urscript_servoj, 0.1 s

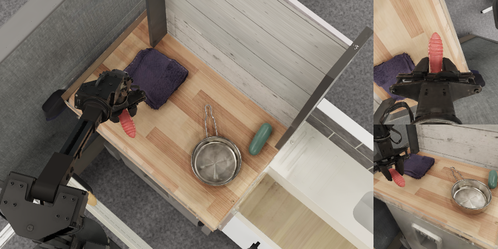R joints 27 3 33 2 54 -41, 232 116 57, -2 0 -100, -91 41 2, 21. Camera 100 -168 1037, 19 17 -97, 66 -75 0
servoj([0.4722, 0.0454, 0.5825, 0.0404, 0.9507, -0.7143])
rq_move(151)

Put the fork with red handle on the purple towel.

servoj([0.4726, 0.0423, 0.5823, 0.0343, 0.9486, -0.7013])
rq_move(210)
